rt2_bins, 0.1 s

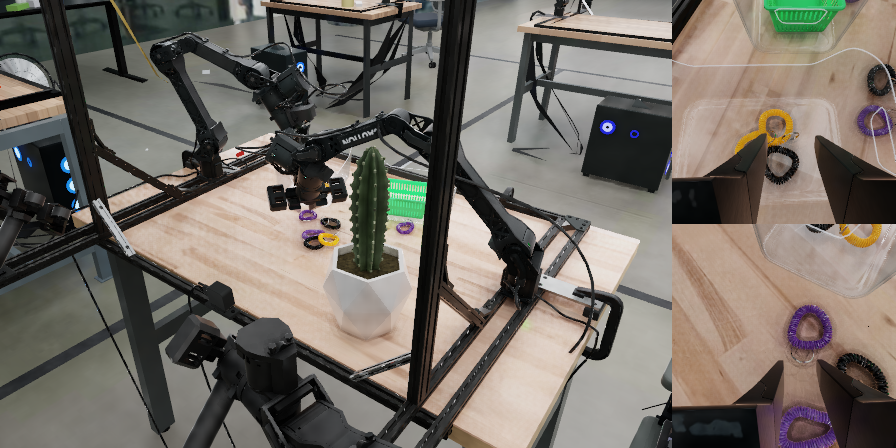R -36 77 54, 35 45 -82, 79 -61 1, 24. L 119 194 123, 19 -53 -83, -94 -35 1, 33. Camera -941 -711 695, 69 53 -50, 61 -80 0

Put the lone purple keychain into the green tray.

0 128 130 128 128 128 128 179 128 128 128 128 128 128 146
